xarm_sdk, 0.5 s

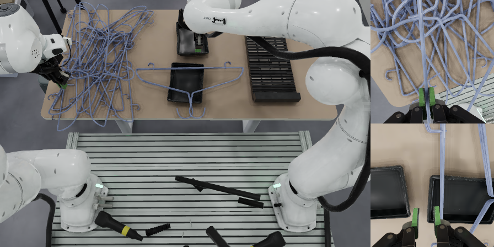R 513 -38 136, 1 0 -100, -100 -1 -1, 20. L 350 475 109, -3 -2 -100, -30 -95 2, 4. Camera -192 7 945, 42 0 -91, 0 -100 0
right.set_servo_cartesian([512.6, -38.1, 136.0, -179.5, -0.2, -89.2])
right.set_gripper_position(207)
left.set_servo_cartesian([350.1, 475.2, 109.1, 178.7, 1.1, -17.4])
left.set_gripper_position(44)

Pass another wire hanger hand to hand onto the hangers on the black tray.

right.set_servo_cartesian([533.7, 19.0, 161.8, -179.7, -0.4, -89.2])
right.set_gripper_position(211)
left.set_servo_cartesian([398.3, 434.9, 114.1, 177.0, 2.4, -37.1])
left.set_gripper_position(0)
